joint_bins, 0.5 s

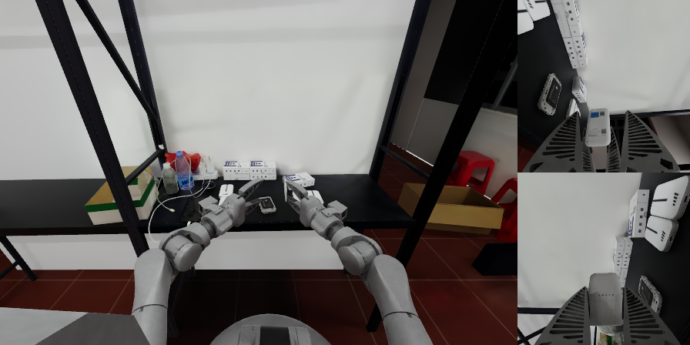R joints -85 5 6 -94 84 -34 -3, 434 -55 128, 89 46 -1, 1 -4 -100, 58. L joints 86 -10 -16 -101 -83 51 8, 398 61 148, 84 -54 -2, -2 -7 100, 77. Base. Camera -241 27 557, 89 4 -46, 5 -100 -1

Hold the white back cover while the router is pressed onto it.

128 129 116 123 139 136 119 110 123 136 139 143 111 117 128 165 128 128 128
